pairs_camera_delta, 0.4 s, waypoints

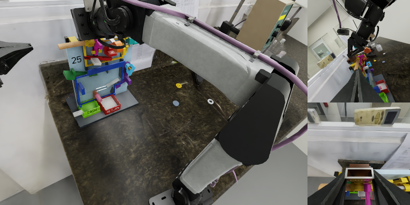R -178 -209 467, -60 -27 75, 79 -35 51, 44. L -275 -116 372, 79 -45 42, 48 87 2, 0. Camera 597, 20 -64 -74

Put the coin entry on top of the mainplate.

R: position x=+12 y=-4 z=+8 rotation rx=+0.0 ry=+1.6 rz=+1.4 grip=-44 | L: position x=+0 y=+0 z=+0 rotation rx=+0.1 ry=+0.0 rz=+0.0
